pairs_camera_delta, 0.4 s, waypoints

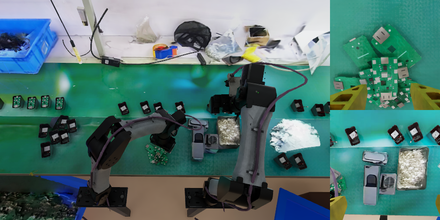R 235 -12 732, -3 9 100, 100 0 3, 94. L -11 174 928, -4 56 83, 86 44 -25, 46. Camera 918, 1 -54 -84

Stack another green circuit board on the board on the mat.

R: position x=+0 y=+0 z=+0 | L: position x=-5 y=+9 z=+9 rotation rx=-1.5 ry=-1.2 rz=+0.8 grip=-1
